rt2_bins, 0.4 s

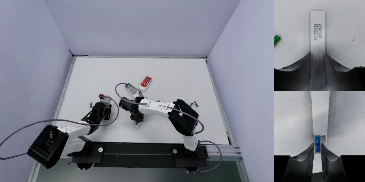R 187 4 34, 26 -8 -96, -28 -96 0, 12. L 250 204 19, 76 -20 -62, -26 -97 0, 26. Camera -148 0 962, 51 1 -86, 2 -100 0

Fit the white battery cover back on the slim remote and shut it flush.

0 128 129 131 128 127 128 223 128 128 128 128 128 128 255
